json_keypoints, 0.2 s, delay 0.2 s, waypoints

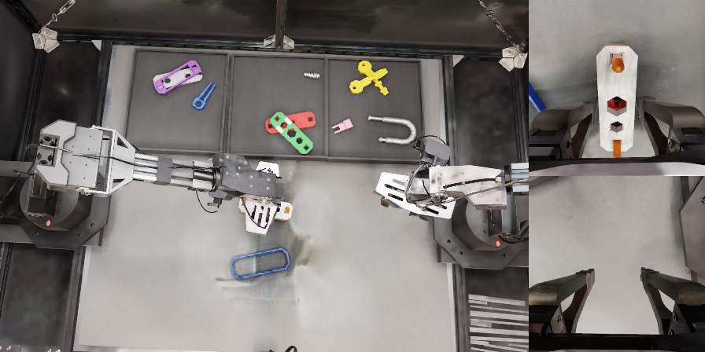R 11 -269 102, -1 0 -100, -32 -95 0, 49. L 10 13 36, 1 -1 -100, 99 -14 1, 38. Camera -164 10 1061, 23 1 -97, 5 -100 0
{"right": {"points": [12.4, -269.2, 222.3, 22.5, -236.1, 102.3, 0.5, -301.3, 102.2]}, "left": {"points": [8.9, 14.1, 156.3, 38.7, 8.7, 36.7, -18.2, 16.5, 36.0]}}

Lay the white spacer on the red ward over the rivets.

{"right": {"points": [13.7, -269.3, 222.4, 23.6, -235.8, 102.4, 1.1, -301.5, 102.3]}, "left": {"points": [9.4, 17.4, 152.4, 20.9, 15.9, 32.6, 1.1, 18.5, 32.3]}}
